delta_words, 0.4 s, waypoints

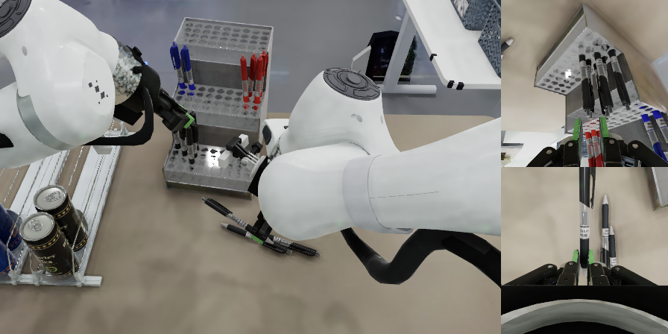R 33 638 394, -27 96 0, 44 12 89, 10. L -107 534 569, 46 81 37, -58 -4 81, 23. Camera 719, 2 76 65, 100 -2 0

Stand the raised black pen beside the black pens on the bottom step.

R left 23 up 51 away 7 tipaway 4 ccw 8 tipleft 25 close 10 L right 11 up 73 near 64 tipnear 1 cw 4 open 10
